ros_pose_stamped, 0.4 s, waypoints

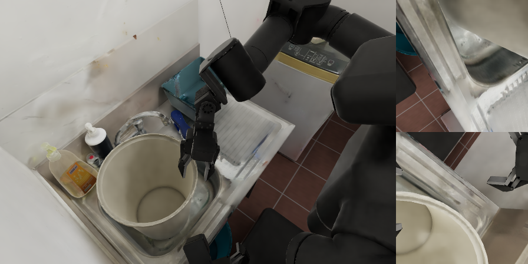R 327 157 351, -15 43 -89, 82 55 12, 51. L 170 250 234, 35 -57 -75, -54 -77 33, 107. Camera 142 368 933, 37 -45 -81, -78 -63 -1
right_pose: {position: {x: 0.3270, y: 0.1568, z: 0.3511}, orientation: {x: -0.444, y: -0.865, z: -0.160, w: 0.171}}
right_gripper: {position: 0.0513}
left_pose: {position: {x: 0.1703, y: 0.2499, z: 0.2339}, orientation: {x: 0.906, y: -0.229, z: 0.255, w: 0.249}}
left_gripper: {position: 0.1066}

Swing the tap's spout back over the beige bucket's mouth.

right_pose: {position: {x: 0.3284, y: 0.1544, z: 0.3640}, orientation: {x: -0.444, y: -0.865, z: -0.162, w: 0.171}}
right_gripper: {position: 0.0519}
left_pose: {position: {x: 0.1702, y: 0.2497, z: 0.2337}, orientation: {x: 0.906, y: -0.229, z: 0.255, w: 0.249}}
left_gripper: {position: 0.1064}
